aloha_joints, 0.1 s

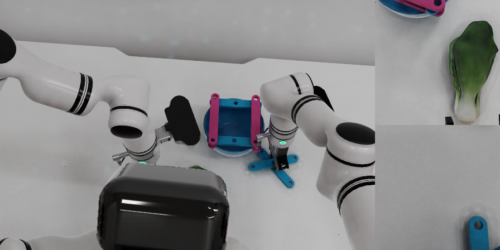R joints 64 111 42 17 71 -60 -86, 396 -203 22, 3 -8 -100, -95 -30 0, 21. L joints -81 -92 -12 -87 103 -53 -22, 293 75 120, 8 -2 -100, -91 -42 -7, 61. Camera -74 -33 1055, 47 4 -88, 9 -100 0
[-1.408, -1.598, -0.213, -1.512, 1.797, -0.932, -0.390, 0.99, 1.116, 1.940, 0.733, 0.302, 1.238, -1.053, -1.508, 0.34]

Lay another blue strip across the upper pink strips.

[-1.399, -1.583, -0.171, -1.578, 1.832, -0.941, -0.383, 1.00, 1.099, 1.894, 0.718, 0.407, 1.224, -1.087, -1.448, 0.12]
